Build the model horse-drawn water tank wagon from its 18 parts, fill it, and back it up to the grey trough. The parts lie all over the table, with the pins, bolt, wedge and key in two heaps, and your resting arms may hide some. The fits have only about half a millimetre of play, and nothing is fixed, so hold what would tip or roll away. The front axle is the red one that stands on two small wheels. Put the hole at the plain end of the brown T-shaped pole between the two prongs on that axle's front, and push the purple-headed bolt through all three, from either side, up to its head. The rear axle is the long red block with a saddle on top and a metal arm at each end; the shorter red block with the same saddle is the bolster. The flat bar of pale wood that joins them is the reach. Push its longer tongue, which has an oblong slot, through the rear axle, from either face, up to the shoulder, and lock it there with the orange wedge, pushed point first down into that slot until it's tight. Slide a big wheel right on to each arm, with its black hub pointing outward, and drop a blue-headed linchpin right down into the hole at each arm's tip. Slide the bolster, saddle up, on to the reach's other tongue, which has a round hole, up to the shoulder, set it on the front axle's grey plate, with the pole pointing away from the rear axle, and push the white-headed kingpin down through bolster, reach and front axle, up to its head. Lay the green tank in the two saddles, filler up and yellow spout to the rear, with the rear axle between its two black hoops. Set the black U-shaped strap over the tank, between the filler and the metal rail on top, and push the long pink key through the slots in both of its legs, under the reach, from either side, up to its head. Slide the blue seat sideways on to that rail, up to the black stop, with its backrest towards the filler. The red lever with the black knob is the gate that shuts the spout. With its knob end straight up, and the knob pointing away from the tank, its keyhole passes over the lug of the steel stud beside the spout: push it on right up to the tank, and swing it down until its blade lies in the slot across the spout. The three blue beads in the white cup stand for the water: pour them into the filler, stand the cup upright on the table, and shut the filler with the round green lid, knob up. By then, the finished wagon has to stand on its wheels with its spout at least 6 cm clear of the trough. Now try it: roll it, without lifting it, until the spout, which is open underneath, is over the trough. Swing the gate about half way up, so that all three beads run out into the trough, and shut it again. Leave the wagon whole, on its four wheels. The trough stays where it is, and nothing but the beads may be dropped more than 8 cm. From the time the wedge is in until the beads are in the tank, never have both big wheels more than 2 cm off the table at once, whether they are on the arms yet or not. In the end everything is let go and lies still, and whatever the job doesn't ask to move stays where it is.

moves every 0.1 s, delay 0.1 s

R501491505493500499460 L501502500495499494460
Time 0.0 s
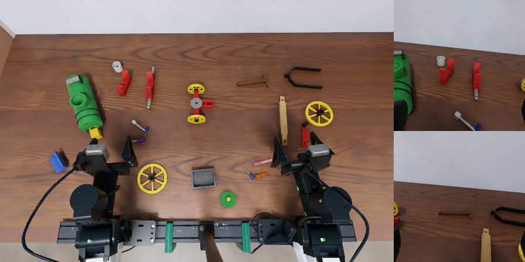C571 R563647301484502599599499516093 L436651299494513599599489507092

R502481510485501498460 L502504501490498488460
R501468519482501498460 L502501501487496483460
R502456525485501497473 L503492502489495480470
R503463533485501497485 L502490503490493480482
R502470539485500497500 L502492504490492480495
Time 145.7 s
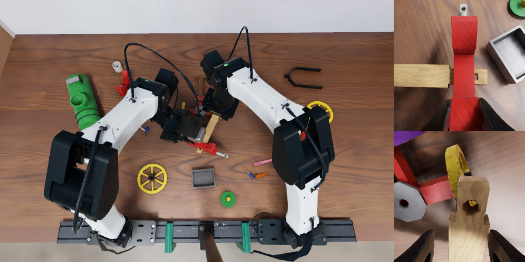C571 R513680328488599502591512460040 L495670308556580479463501407020

R501498501
R501498501
R500497501
R500497501
R500497501
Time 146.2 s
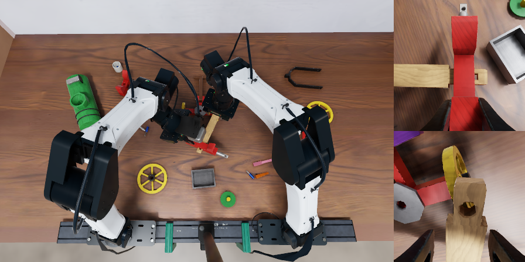C571 R513681328489599502591511460040 L495670308556580479463501407020

R500497501
R500497500
R499497500
R500497500
R500497500
R499497500
R499497500
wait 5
R500500500500500500495
R500500500500500500495
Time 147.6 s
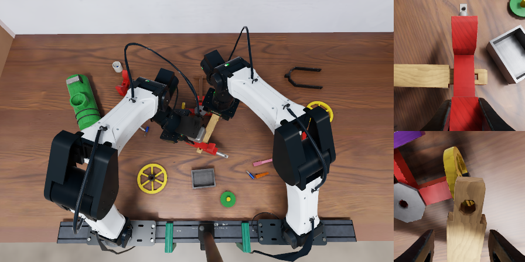C571 R513680328489599503591511460039 L495670308556580479463501407020

R500500500500500500493
R500500500500500500493
R500500500500500500493
R500500500500500500493
R500500500500500500493
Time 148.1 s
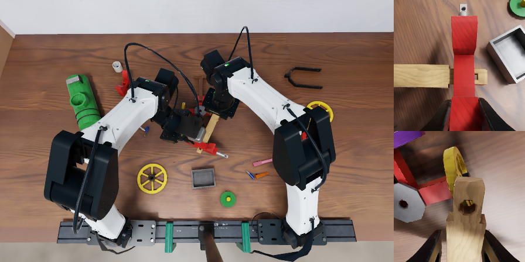C571 R513680328489599503591511460026 L495670308556580479463501407020

R500500500500500500493
R500500500500500500493
R500500500500500500495
R500500500500500500495
R500500500500500500506
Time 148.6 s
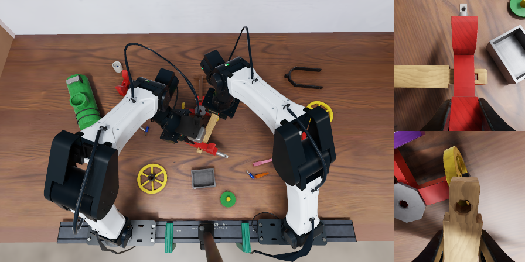C571 R513680328489599503591511460024 L495670308556580479463501407020

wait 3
R499500499
R499500498
R498500497
R498500496
R498500496
R498500496
R497500495
R497501495
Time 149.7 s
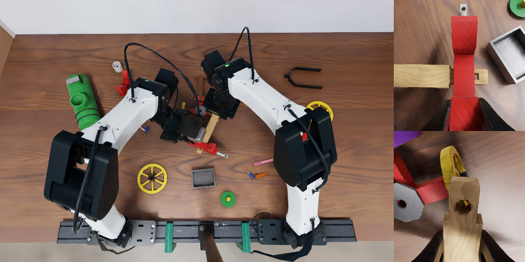C571 R513680328489599503590511459024 L495670308556580479463501407020

R496501495
R496501495
R496501495
R496501495
R496501495
R496502495
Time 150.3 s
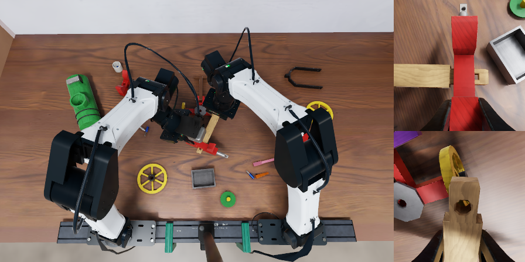C571 R513679328489599504590512459024 L495670308556580478463501407020

R497502496
R498501498
hold
hold
R501501500500500500521
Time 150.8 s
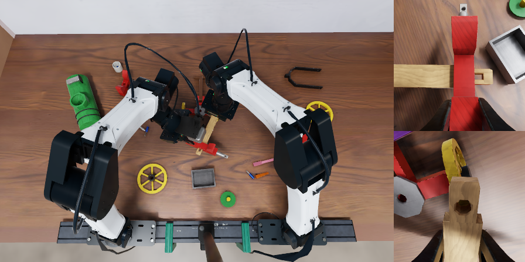C571 R513680327489599504591511459024 L494670308556580478463501407020

R501501500500500500521
R501501500500500500512
R500499501
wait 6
R502495505
R504490508
R505480514
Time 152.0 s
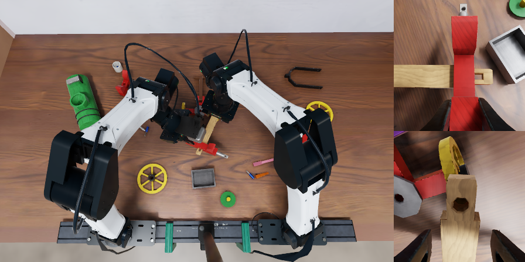C571 R513680327490599503591511459044 L494670308556580478463501407020

R507473519
R510467515502497500500
R512467505501494498500
R508476501501494498500
R507473496502491499500
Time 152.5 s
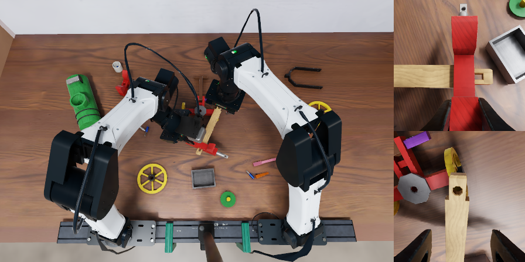C571 R516667329490599503592510462044 L494670308556580478463501407020

R509467488503488499500
R510460485504486499500
R510458483505483498500
R512461480505481497500
R510470485504482497500
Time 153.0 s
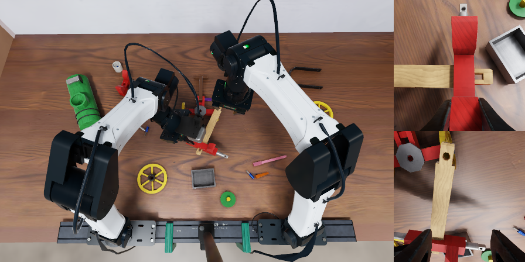C571 R520655322491600502596509475044 L494670308556580478463501407020

R508470486506480497500
R507471486507478497500
R506470488509475497500
R505470489510474497500
R505475489510474496500
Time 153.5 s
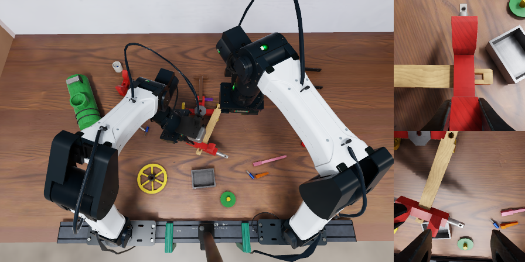C571 R523642315490599509599510504044 L494670308556580478463501407020

R506479489509474495500
R507484486508473494500
R509489484507473492500
R510494482505473491500
R511497481504473490500
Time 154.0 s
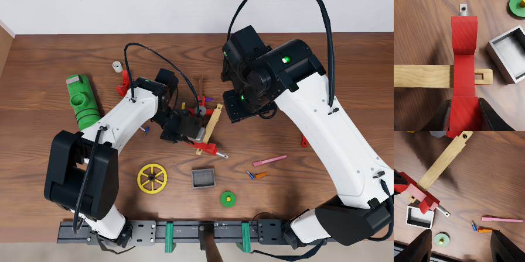C571 R525633309488598518593505536044 L494670308556580478463501407020

R513501480502473489500
R513504479501473488500
R514508478500473488500
R515511477499474488500
R517515476497474487500
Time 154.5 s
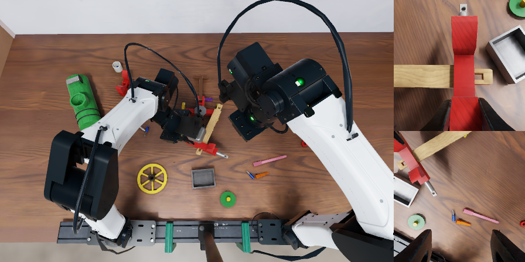C571 R529633302491598518579496561044 L494670308556580478463501407020

R517517475496474487500
R518520475495474486500
R519522475494474486500
R520523475493475486500
R520525475492475486500
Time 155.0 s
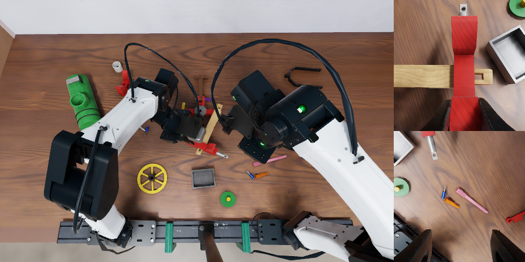C571 R537640291501599511553491584044 L494670308556580478463501407020

R520526476492475487500 L501495498500492499490
R520528477491476487500 L502490496500484498490
R518531481492475488500 L501486492499477497490
R515534485493474489500 L500482489497474497490
R511538490495473491500 L500483488496473497490
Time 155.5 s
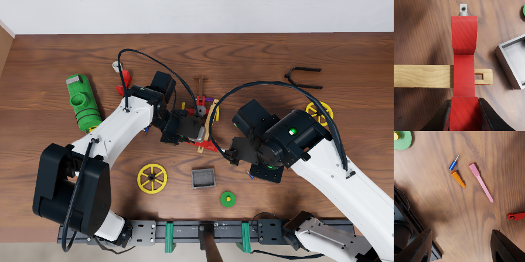C571 R544652281512599502525495597044 L494667308560580493479507402020

R510541493495473492500 L501485487494472497490
R508529496496480493500 L500491489494479498490
R508530497496481493500 L499493491494480499490
R506535499497481494500 L499495493495480499490
R507535498496482493500 L499495492496482499490
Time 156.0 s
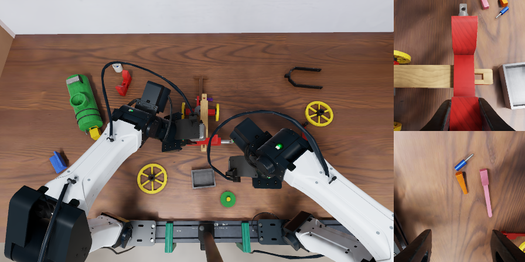C571 R546666280516599504499496600044 L494662305563577508507505400020

R507533498495484493500 L498494493497482499490
R505531500496486493500 L498495494497483500490
R505531499495488493500 L497497495498484500490
R506527498495490493500 L497498496498486500490
R506522498495491493500 L497499497498488500490
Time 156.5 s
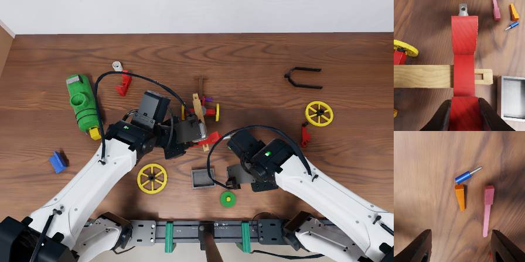C571 R546677281518598505484498599044 L494659303563576519525504403020

R506519498496493494500 L497499497499488500490
R505517499496494494500 L498498497500488500490
R505516498496495495500 L497497496500488500490
R505516498496496495500 L497497497499488500490
R506515498496496495500 L497498498499489500490
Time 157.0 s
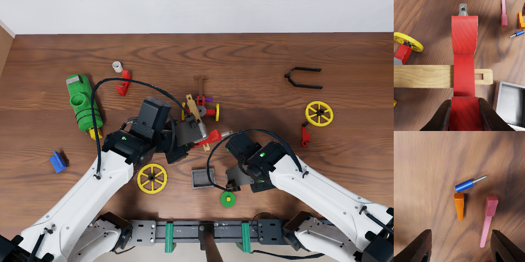C571 R546681281519598505478499598044 L494657302561575525535503407020

R505512498496497495500 L497499499500488500490
R505509497497498495500 L497499499501488500490
R505507498497499496500 L496500499500491500490
R505507498497499496500 L496501500500493501490
R505507498497499496500 L496502501500496501490
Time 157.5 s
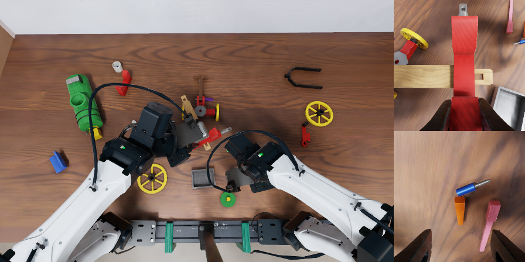C571 R547683281520598504476500597044 L493656301559575531546501411020

R505507498497499496500 L497502500501497501490
R504505498498499497500 L497502500
R503503499 L497502500
L498501500
hold
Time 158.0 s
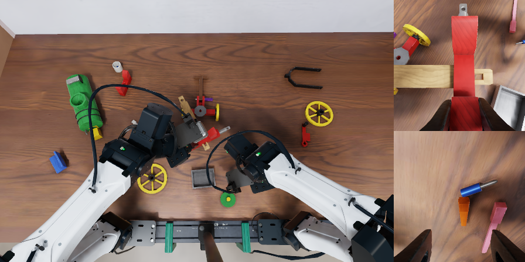C571 R548684281523597503475503597044 L493656301557575532547502412020

hold
hold
hold
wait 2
R500499502500498499492
R500498504501496499492
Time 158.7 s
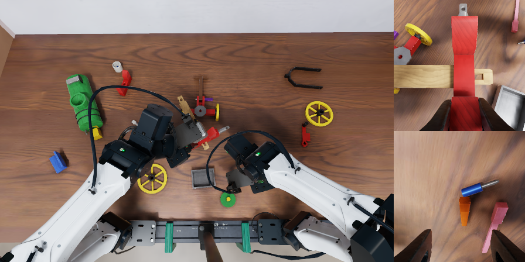C571 R548684281523597502475504597041 L492656301557575533548503412020

R500498504501497499495
R499498503
R499498503
R499498502
R499498502
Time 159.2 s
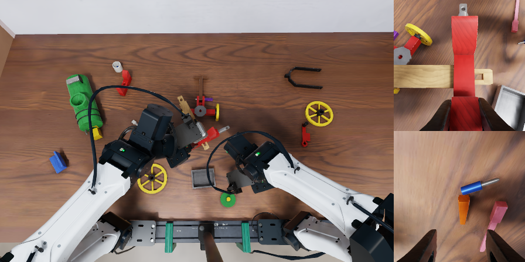C571 R548684281524597503472503596036 L492656301557575533548503412020

R498498502
R498498502
R498498502
R498498502
R499498502
R498498502
R498498502
R498498502
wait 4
R501510501
R502517501
R505520497
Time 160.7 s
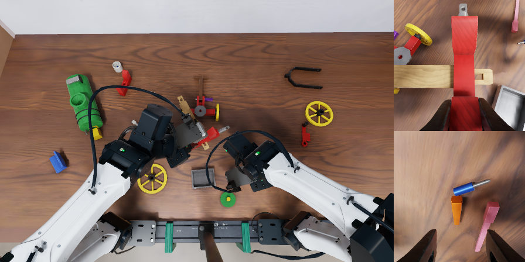C571 R546685284521597507472499596036 L492656301557575533548503412020

R510522491496499497500
R511521491496500497500
R511519491496500498500
R511515491496500498500
R510514491496500498500
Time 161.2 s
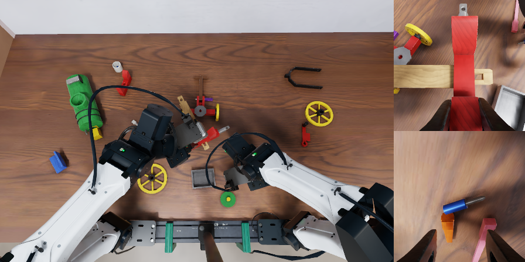C571 R547690284521597507472499596036 L492656301557575533548503412020

R509515491496500498500
R509515490496500497500
R510514490496500497500
R509513490496500498500
R509512490497500498500
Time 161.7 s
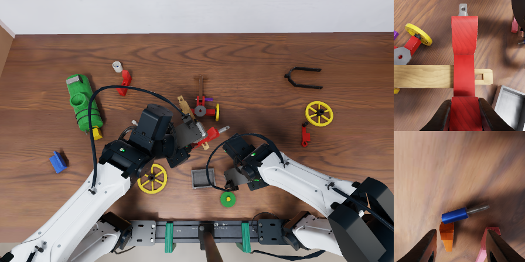C571 R547693284522597506472500596036 L492656301557575533548503412020

R509511490496500498500
R509509490496500498500
R509508490496500498500
R508508491497500498500
R508508491497500498500
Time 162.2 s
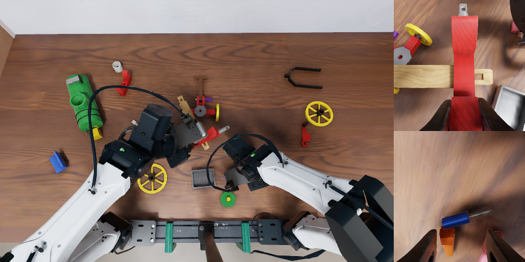C571 R547694284522597506472500596036 L492656301557575533548503412020

R509508490497500498500
R507505492497500498500
R503503496
R501501498
hold
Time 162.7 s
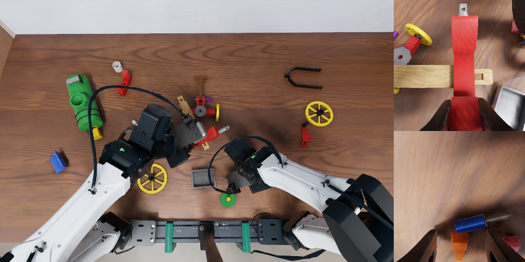C571 R549696282524597504472503596036 L492656301557575533548503412020

hold
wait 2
R500500500500500500464
R500500500500500500464
R500500500500500500489
R500500500500500500490
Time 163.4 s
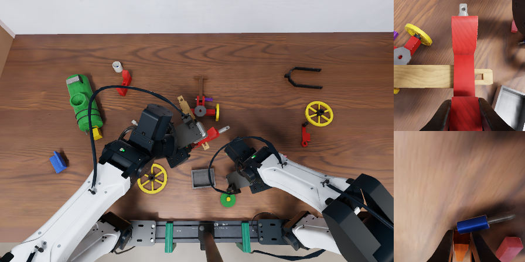C571 R549696282524597504472503596011 L492656301557575533548502412020

R500500500500500500490
R500500500500500500490
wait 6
R502490499
R503479499
R508478497
R509480501504500503490
R506487502504500503490
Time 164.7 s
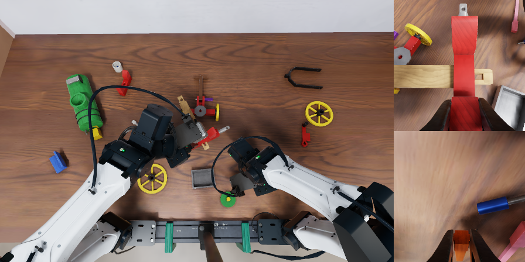C571 R552691280524597503473504596011 L492656301557575533548502412020

R508498497
R508505495
R508507496
R505505499
R503503501503499501490
